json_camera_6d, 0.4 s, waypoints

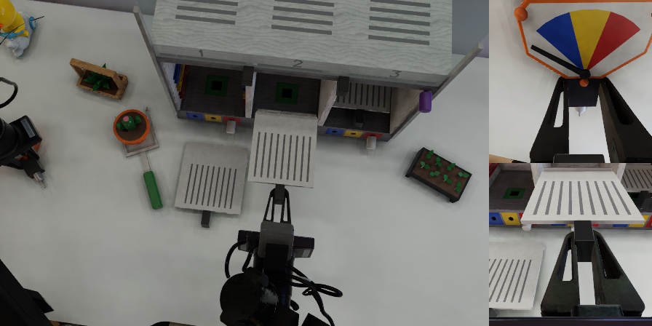R 52 53 727, 11 -89 44, 99 10 -5, 14. L -390 -6 862, 5 33 94, 83 -54 14, 26. Camera 855, 0 -26 -97
{"right": {"position": [0.052, 0.053, 0.727], "rotation": [0.001, -0.444, -0.896, 0.994, 0.101, -0.048], "gripper": 0.014}, "left": {"position": [-0.390, -0.006, 0.862], "rotation": [-0.558, -0.773, 0.302, 0.828, -0.542, 0.144], "gripper": 0.026}}

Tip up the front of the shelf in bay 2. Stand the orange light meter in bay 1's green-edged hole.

{"right": {"position": [0.131, 0.085, 0.717], "rotation": [0.003, -0.435, -0.901, 0.994, 0.098, -0.044], "gripper": 0.000}, "left": {"position": [-0.380, -0.009, 0.832], "rotation": [-0.561, -0.766, 0.313, 0.826, -0.545, 0.147], "gripper": 0.000}}
